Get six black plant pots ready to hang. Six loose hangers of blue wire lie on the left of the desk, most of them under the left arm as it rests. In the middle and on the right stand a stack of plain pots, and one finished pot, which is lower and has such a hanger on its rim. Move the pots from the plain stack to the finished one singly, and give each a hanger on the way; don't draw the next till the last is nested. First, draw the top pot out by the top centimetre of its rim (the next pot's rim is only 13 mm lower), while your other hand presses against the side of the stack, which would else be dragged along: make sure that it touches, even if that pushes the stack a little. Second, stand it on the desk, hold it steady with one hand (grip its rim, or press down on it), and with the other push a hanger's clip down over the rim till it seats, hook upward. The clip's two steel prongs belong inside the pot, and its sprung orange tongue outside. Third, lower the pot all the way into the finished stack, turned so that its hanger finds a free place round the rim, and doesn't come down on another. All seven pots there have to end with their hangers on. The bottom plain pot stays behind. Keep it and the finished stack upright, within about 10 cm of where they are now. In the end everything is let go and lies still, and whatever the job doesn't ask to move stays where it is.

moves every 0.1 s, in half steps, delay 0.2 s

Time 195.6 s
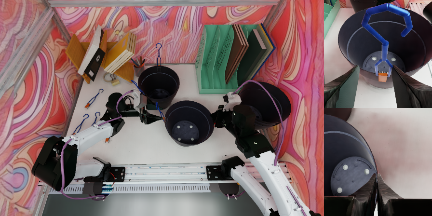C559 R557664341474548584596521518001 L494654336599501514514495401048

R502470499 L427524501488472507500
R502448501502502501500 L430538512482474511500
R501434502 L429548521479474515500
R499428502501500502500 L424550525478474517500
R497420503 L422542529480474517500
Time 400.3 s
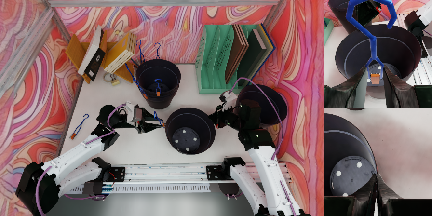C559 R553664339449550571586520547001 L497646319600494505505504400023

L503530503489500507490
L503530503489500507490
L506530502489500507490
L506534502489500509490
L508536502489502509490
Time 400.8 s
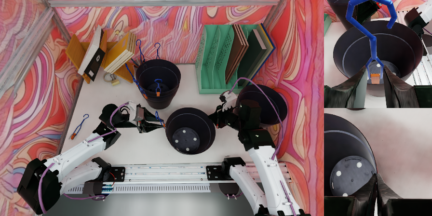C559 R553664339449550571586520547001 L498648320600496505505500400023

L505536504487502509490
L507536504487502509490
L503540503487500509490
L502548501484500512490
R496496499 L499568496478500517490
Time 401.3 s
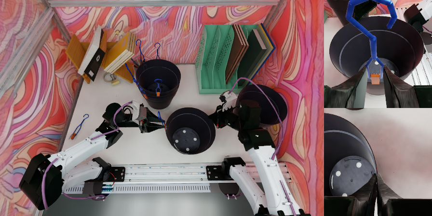C559 R554665339450550571586520546001 L500651321600498504504498400023

R496496499 L497588491471500521490
R496496499 L497588491471500521490
R496494499 L494598486468500524490
R494494498 L491606481463500526490
R494494498 L492616479460500528490
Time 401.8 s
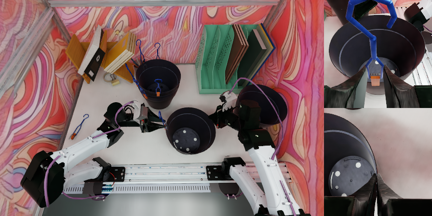C559 R554665339451550571587519546001 L500652322600498504504497400023

R496494499 L490622478458500529490
R496494499 L490626476457500531490
R496494499 L487626473457500531490
R494494498 L486630471455500532490
R494494498 L486634471455500532490
R494494498 L486638469452500534490
R494494498 L486638469452500534490
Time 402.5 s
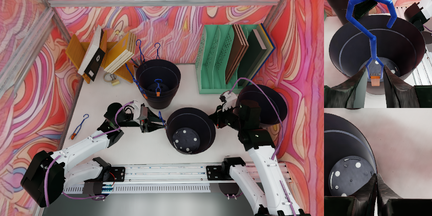C559 R554665339451550571587519546001 L500653322600498504504497400023

R494494498 L486636469452500534490
R494494498 L486634469452500536490
R496494499 L486634469452500536490
R496494499 L486634469452500536490
R496494499 L486634469452500534490
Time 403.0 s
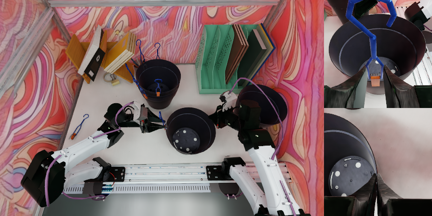C559 R554665339451550571587519546001 L500653322600498504504497400023

R494494498 L486634469452500534490
R494494498 L486632469452502534490
R494494498 L486632469452502534490
R496494499 L486630469452502534490
R496494499 L484626468452500534490
R494494498 L484626468452500534490
R494494498 L484624468455502532490
R494494498 L486616471457500531490
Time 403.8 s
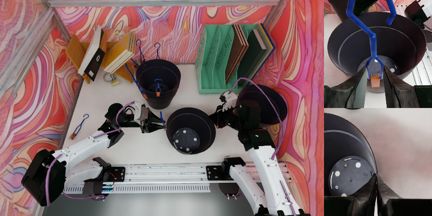C559 R554665339451550571587519546001 L500656322600501504504494400024

R496494499 L486616471457500531490
R496494499 L484616470457500531490
R496494499 L484616470457500531490
R494494498 L484616470457500531490
R494494498 L484616470457500531490
R496494499 L486616471457500531490
R496494499 L484616470457500531490
R494494498 L484616470457500531490
R494494498 L486616471457500531490
R496494499 L486616471457500531490
R496494499 L484616470457500531490
R496494499 L484616470457500531490
R494494498 L484616470457500531490
R494494498 L486616471457500531490
R494494498 L488586478468500522490
R496494499 L492556485479500515490
R496494499 L492554485479500515490
R496494499 L497528491489500507490
R494494498 L501498498500500500490
R494494498 L500496500
R494494498 L501498498500500500525
R496494499 L500498500500500500525
R496494499 L500498500500500500524
R498496499
hold
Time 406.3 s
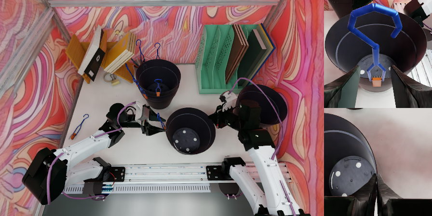C559 R553664339449550570586520548001 L500656322600501504504494400047

hold
R501498502
R502496501 L481498501498492501500
R503498503 L462496501498486501500
R504498501 L443492502498480501500
R504498501 L429500502495476503500
R500480500 L429522500488476507500
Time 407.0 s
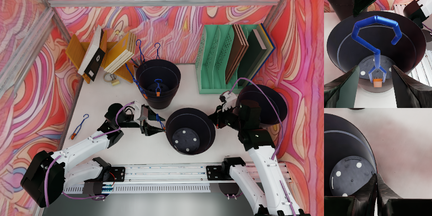C559 R553664339449550570585520548001 L498651321600498506506497400048

R501464498 L437540500483478509500
R501440498499500502500 L459548498480486511500
R500418500 L478550498480492511500
R501404502 L490552497481496509500
R505402504499504502500 L492550498483498507500
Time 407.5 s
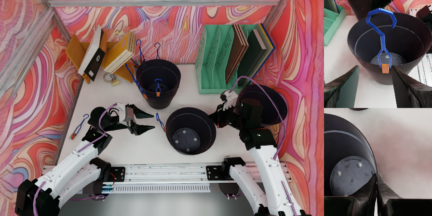C559 R553658339448549570585521549001 L488647322598497518518499402048

R507422504 L492544498486498506500
R512426508498508501500 L494542498486498506500
R516426511495508503500 L494540500488498507500
R518414516497510503500 L494540500488498507500
R515434513499508502500 L494540500488498507500
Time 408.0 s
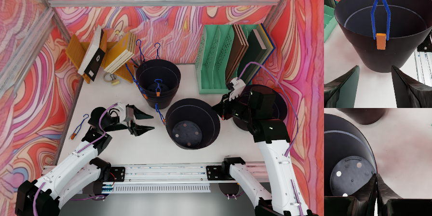C559 R553642340448548571585521549001 L488649322598498518518498402048

R515436513501508502500 L494538500488498507500
R516436511499510504500 L494538500488498505500
R521414521501512504500 L494534500488498505500
R517426520503510503500 L496530501491498503500
R517432522503512505500 L496526501493498504500
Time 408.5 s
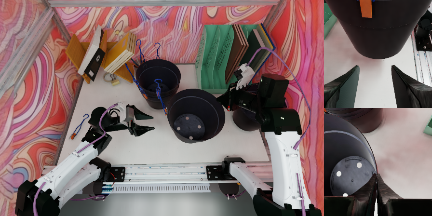C559 R556628344450546574586521546001 L488650322598499519519496402048

R517438522500514506500 L496526501493498504500
R521420529502516507500 L496526501493498504500
R518426524505516506500 L496526501493498504500
R519428529505518506500 L496526501493498504500
R517434532504520507500 L496522501493498504500
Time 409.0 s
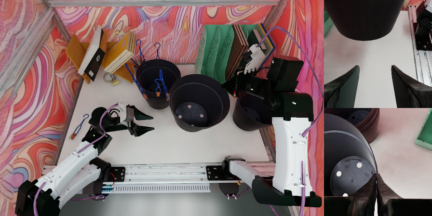C559 R558614351452542577588521543001 L487651322598499519519496402048

R520424546506524508500 L496518501493498502500
R521436542507522506500 L496518501495498503500
R513440546507524506500 L498516501
R507442552509526505500 L498516501
R501434565511528505500 L498516501
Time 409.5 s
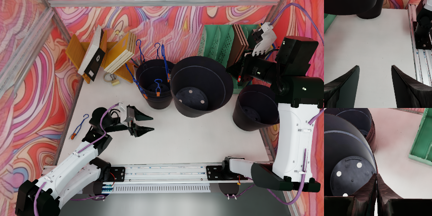C559 R559603359456538582590522538001 L487651322598500519519495402048

R504444557511526505500 L498516501
R496446561513528506500 L498516499
R487446563517530507500 L498516499
R472434573521528508500 L498516499
R486440562521526508500 L498516499
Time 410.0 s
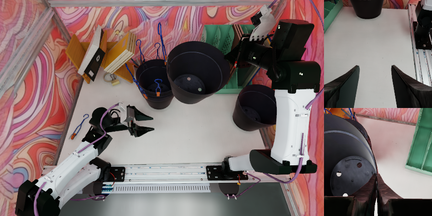C559 R555597369462535585592522532001 L487651322598500519519495402048

R480446559521526508500 L498516499
R469452553520526510500 L498514499
R452446555522524511500 L498508499
R463446545522520511500 L498504501
R466458544520520510500
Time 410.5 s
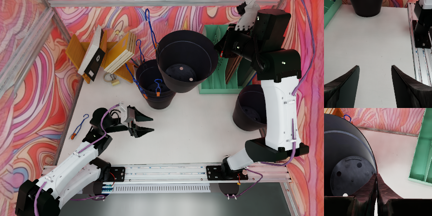C559 R544593378465531588593522529001 L487653321598502519519493402048

R461466539518520510500
R454466536518518510500
R444478535516514509500
R454486534514514508500
R469482528514516508500
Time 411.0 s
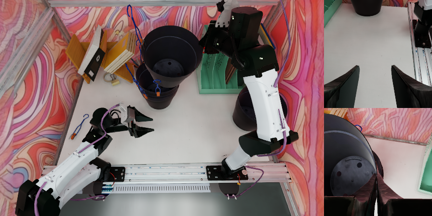C559 R531595384465529589593521529001 L487653322598502519520493402048

R476490524512514508500
R483500522509512505500
R487508521507512504500
R492502519507512504500
R498488514508512507500
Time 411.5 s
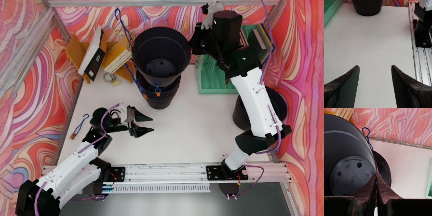C559 R524599386466528590593519530001 L487653322598502520520493402048

R503480511510512507500
R505484512510512507500
R503490511508512507500
R503492509508510507500
R505480506510510507500
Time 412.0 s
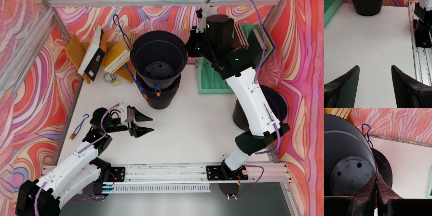C559 R521603387466530589594518529001 L487653322598502520520493402048

R508472502510510507500
R511464499512510508500
R513462500512510508500
R513462500512510510500
R513462500512510508500
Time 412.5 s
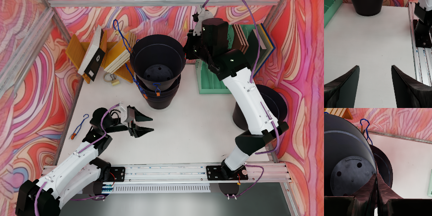C559 R520606388466531589594518529001 L487653322598502520520493402048

R513462500512510508500
R513462500512510508500
R513462500512510508500
R513462500512510508500
R511464499512510508500
R511470497508508507500
R507478496507506506500
R504488499503504505500
R502494499
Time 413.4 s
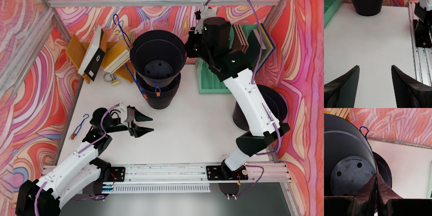C559 R521602388469526591594519527001 L487653322598502520520493402048

R502496499
hold
R502496499
R502496499
R502496499
R502496499
R502496499
R502496499
hold
R502496499
R502496499
R500508506496500501500
R498520514490500499500
R496538528482500497500
R490556539475498494500
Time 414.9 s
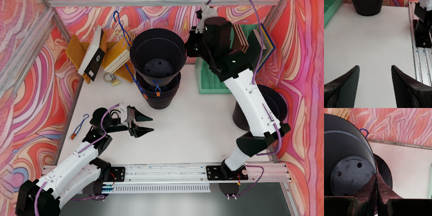C559 R522601388469526592594520526001 L487653322598502520520493402048

R488586548469498491500
R492614548464500489500
R496608534467498490500
R496604526473498492500
R497602524476498495500
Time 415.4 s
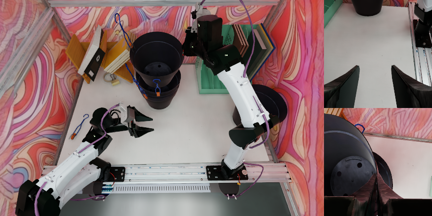C559 R519611395471537588595520523001 L487653322598502520520493402048

R498594522480498496500
R498588520486498498500
R498580520494498500500
R499580518
R500564513499500502500
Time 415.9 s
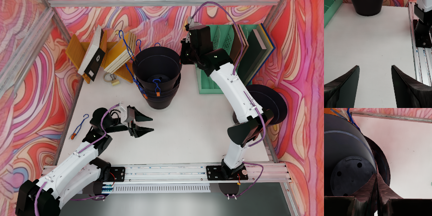C559 R519629398473549583596519521001 L487653322598502520520493402048

R500532506
R499522502
R500522500499496502500
R501526498
R501522498
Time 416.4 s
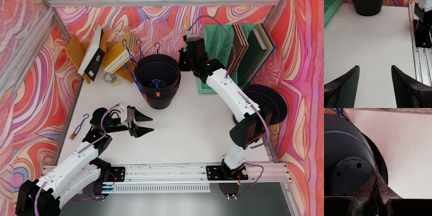C559 R519640400474549583596520519001 L487653322598502520520493402048

R501524498
R501524496496496499500
R502528494496496499500
R502528494496496499500
R502530494495494496500
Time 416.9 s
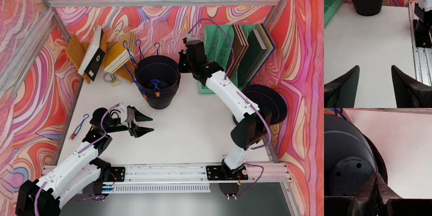C559 R519642400473548584596521519001 L487653322598502520520493402048

R501532496495494496500
R500530494493494496500
R500528494493494496500
R498524493493494496500
R498524493493494496500
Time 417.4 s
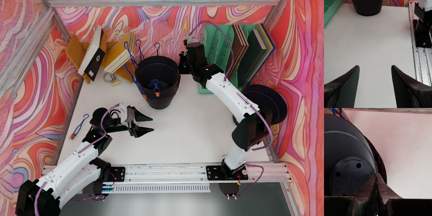C559 R519644400473547584596521519001 L487653322598502520520493402048

R498524493493494496500
R500524494493494496500
R500524494493494496500
R498524493493494496500
R498522493493494496500
R498524493493494496500
R498524493493494496500
R498524493493494496500
R498522493493494496500
R498522493493494496500
R498522493493494496500
R498522493493494496500
R498522493493494496500
R498522493493494496500
R496522493493494496500
R496520493493496496500
R498520493493496494500
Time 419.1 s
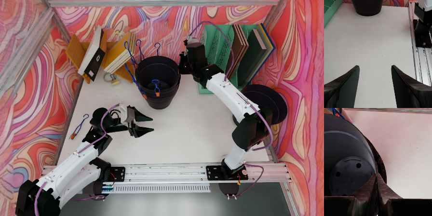C559 R519644401473547584596522519001 L487653322598502520520493402048

R500518494493496494500
R502518494493496494500
R502518494493496494500
R500518494493496494500
R500520494493496494500
R500524494493496494500
R500524494493496494500
R500526494493496494500
R500524494493498494500
R502522494495498494500
R500520494495498494500
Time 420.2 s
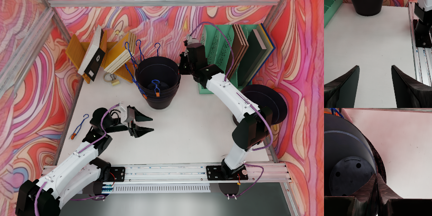C559 R519645401472547584596522519001 L487653322598502520520493402048

R502518494495498494500
R500516494493498494500
R500516494493498494500
R500516494493498494500
R500516494493498494500
R500516494493498494500
R500516494493498494500
R500516494495498494500
R499514496495498494500
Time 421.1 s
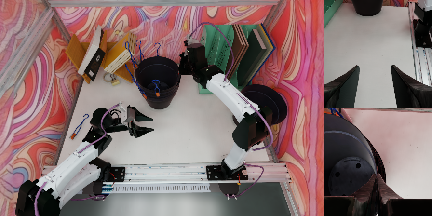C559 R520645401472547584596522519001 L487653322598502520520493402048

R499512496495498494500
R499512496495498496500
R499512496495498496500
R499512496495498496500
R499512496495498494500
R499512496495498496500
R499512496495498496500
R499512496497498497500
R499512496497498497500
R499512496497498497500
R499512496497498497500
R499512496497498497500
R499512498497498497500
R499512498
R499512498
R499512498
R499512498
R499512498497498497524
R499512498497498497524
R498508499498500499520
R501492511503504503500
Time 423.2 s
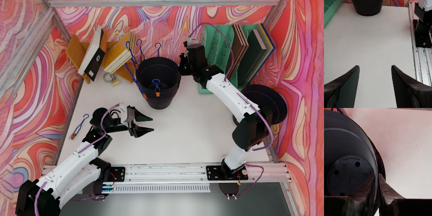C559 R519648399472552581596519521023 L487653322598502520520493402048

R505482518508508507500
R506478521510510507500
R506474523512510508500
R505474525512510508500
R505474525512510508500
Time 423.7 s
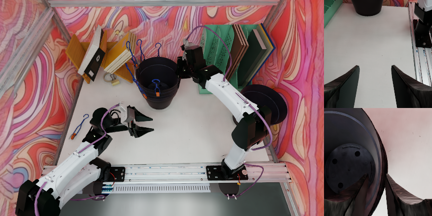C559 R518650397470555578595518524024 L487653322598502520520493402048

R507474525512510508500
R507474525512510508500
R507474525512510508500
R507474525512512508500
R507474525512512508500
R506474523512510508500
R506474523512510510500
R506474523512510510500
R504474522512510508500
R502474521512510508500
R504474522512510510500
R506474523512510508500
R506474523512510510500
R504474522512510508500
R504474522512510508500
R504474522512510510500
R506474523512510510500
R506474523512510508500
R504474522512510508500
R504474522512510508500
R506474523512510510500
R506474523512510510500
R504474522512510508500
R504452520510510507512 L521502506499500502460
R507432519510510507512 L543506511497500503460
R527412508508518509508 L570510519498500506470
R547398497508524509500 L586500526503498505500
R548414493506524508500 L567480528508494500500
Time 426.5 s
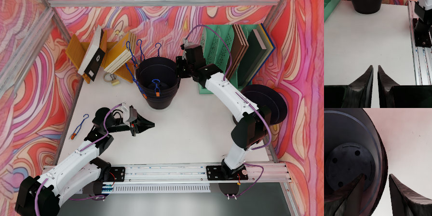C559 R518647397470556578595518524036 L491658322598506518518488402005

R567426485506528508500 L569468535513492498500
R586426478507534511500 L573468534514490496500
R602418472509538511500 L588474535513492498500
R610422466511542512500 L595482530511492499500
R609438464510542509500 L594480534511490499500
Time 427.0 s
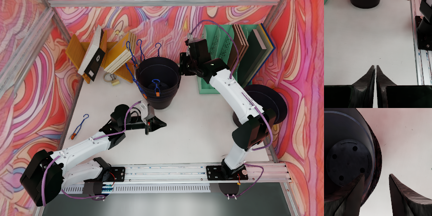C559 R526641393477559577597518515036 L506662325598512518520487403003

R608458461506542508500 L596474535511488497500
R587470476506536508500 L577468529512490495500
R587472476508536507500 L577470527512490495500
R590472472508536507500 L582472526512490495500
R600472465508540507500 L596476527512490495500
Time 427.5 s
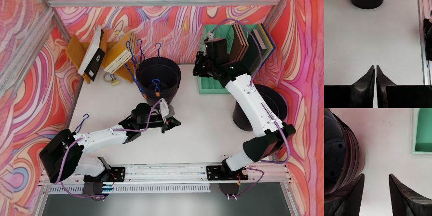C559 R541636385488559580598519500036 L521665329596517522524487404003

R587466474512536508500 L580478520510492495500
R588466472512536508500 L577478521510492495500
R588472470513536506500 L583474523509490492500
R600478465511540505500 L599472523509490492500
R585478473511536505500 L583476514509492492500
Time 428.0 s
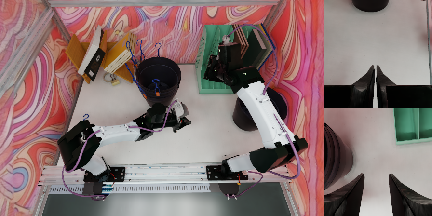C559 R554635377498560580597520487036 L535668332595520526528490405003

R584474471513536504500 L581480514508492494500
R584478469513536504500 L583480516507490492500
R597484462511540503500 L601476520507490492500
R584480471511536503500 L582480512506492493500
R584478469512536502500 L581484509504490493500
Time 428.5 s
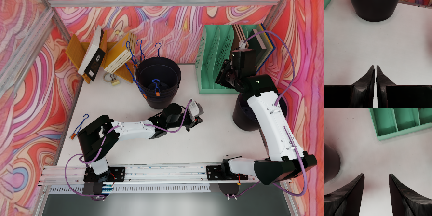C559 R568636370510560579594520473036 L551670335593520530532492406003

R583482466512536502500 L580486511504490495500
R596490460510540501500 L596488514502488494500
R581486468512536502500 L577494508501492496500
R579482467515536500500 L569498506499492498500
R582486464513538500500 L565496507499492498500
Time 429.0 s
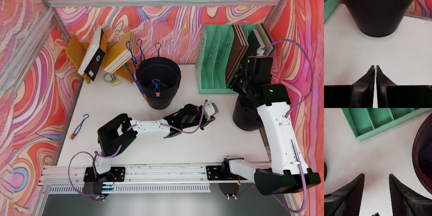C559 R582635362522560577589520459036 L566671338592517535537495407003

R596490458513542498500 L580490511499492496500
R579486467513536498500 L565488505499494496500
R577486467514536496500 L558494501
R579484465514536496500 L552494501498496499500
R597490456514542496500 L561488506
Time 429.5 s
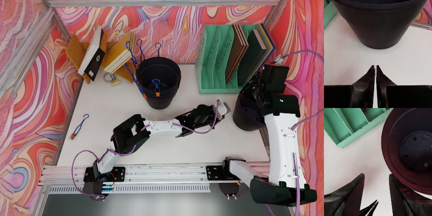C559 R593636354534559574582520446036 L577673340591518539540495408003

R581486466514536494500 L551488503
R575486466515534492500 L544490499
R574484468515532492500 L540492497
R591488460514538489500 L546488501
R578482471516534490500 L538488497
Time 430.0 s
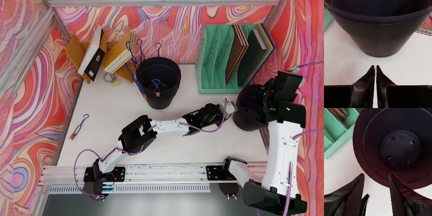C559 R606638345547558566571519432036 L585674343590518540541496409003

R573482474516532488500 L526490491
R575484472518532489500 L514492488
R591488460517540486500 L512486487
R573482472517532486500 L514484488
R570486475517530486500 L514482488
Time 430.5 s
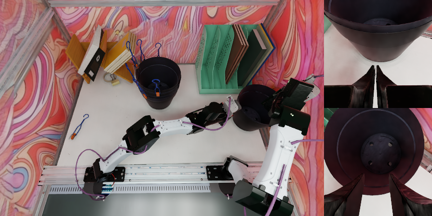C559 R619642336561558554555518419036 L588674344590519540542496409003

R574492474517532484500 L514482488
R581498468517536484500 L514482488
R568506474517530486500 L514482488
R554504487517524484500 L514482488
R546502493517520484500 L514482488
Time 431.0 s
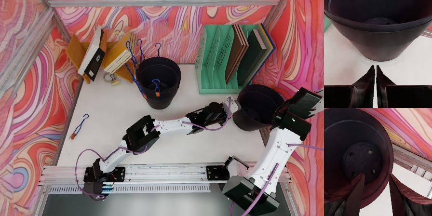C559 R629647330569557544542517411036 L588674344590519540542496409003

R542498494515518486500 L514482488
R538490499515518486500 L514480488
R533486501515516486500 L514482488
R527486502515514486500 L509490490
R525488501515514486500 L506496495
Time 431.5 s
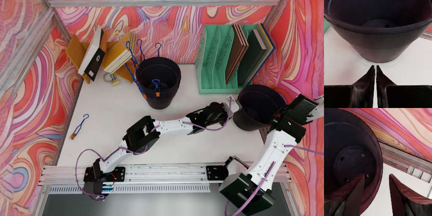C559 R632654328571556541539517409036 L589672343590517540541495409003

R522486502515514486500
R524486503514514488500
R524482503514514488500
R524476503514512488500
R524474503514512488500
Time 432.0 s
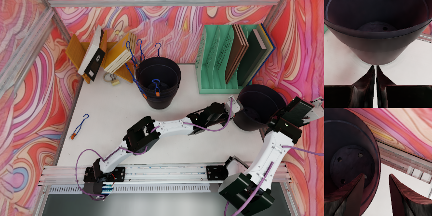C559 R632657328572556541538517409036 L589672343590517540541495409003

R522472502514512488500
R522472502514512488500
R522472502514512488500
R520474502514512489500
R520472502514512489500
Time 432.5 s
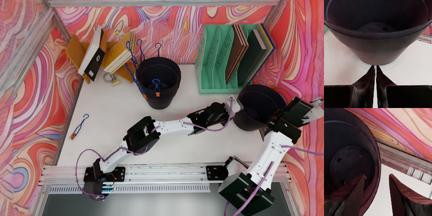C559 R632657328572556541538517409036 L589672343590517540541494409003

R520474502514512489500
R520474502514512489500
R520472502514512489500
R520474502514512489500
R520472502514512489500
R520474502514512489500
R520472502514512489500
R520472502514512489500
R520472502514512489500
R520472502514512489500
R520472502514512489500
R518474501514512489500
R516480501511510491500
R510488501506506493500
R506496500
R504500499
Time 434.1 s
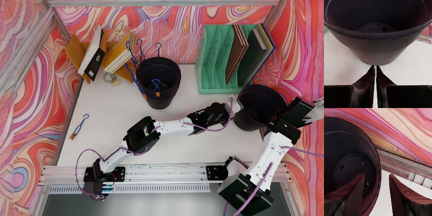C559 R634654329576550540535520409036 L589672343590517540541494409003

hold
hold
R503506503 L506500502
R505512506 L513500504
R507518506 L519500506
R506518508 L520504504
